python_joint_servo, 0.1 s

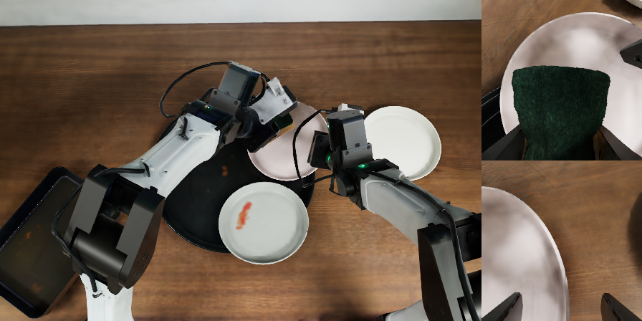R joints 14 96 46 -3 9 22, 397 -173 60, 62 0 -78, -15 -98 -12, 53. L joints -29 116 84 -22 19 25, 424 -47 99, 32 -54 -77, -85 -52 1, 45. Camera 24 27 901, 37 -1 -93, -2 -100 1
right.servo_j([0.243, 1.677, 0.807, -0.046, 0.157, 0.386])
right.gripper.move(0.053)
left.servo_j([-0.509, 2.032, 1.464, -0.377, 0.326, 0.434])
left.gripper.move(0.045)

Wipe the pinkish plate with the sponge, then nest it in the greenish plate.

right.servo_j([0.225, 1.694, 0.826, -0.045, 0.135, 0.364])
right.gripper.move(0.054)
left.servo_j([-0.537, 2.088, 1.471, -0.345, 0.326, 0.412])
left.gripper.move(0.042)
